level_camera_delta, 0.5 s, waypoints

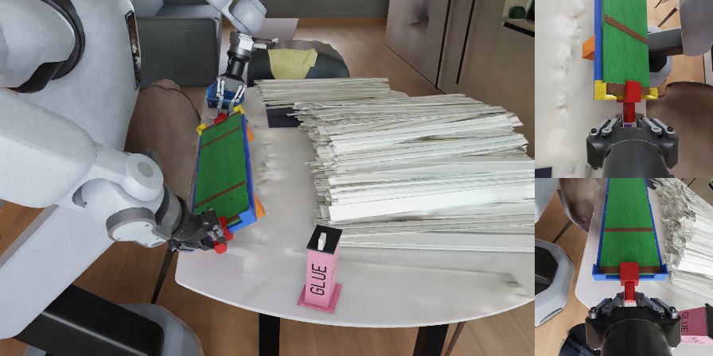R -81 514 687, 34 72 61, 88 -48 7, 20. L -129 517 1316, -28 93 -23, -95 -30 -8, 22. Camera 604, 0 48 88, 100 -1 0

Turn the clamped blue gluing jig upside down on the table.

R486496480505500444485 L487488474503500442483
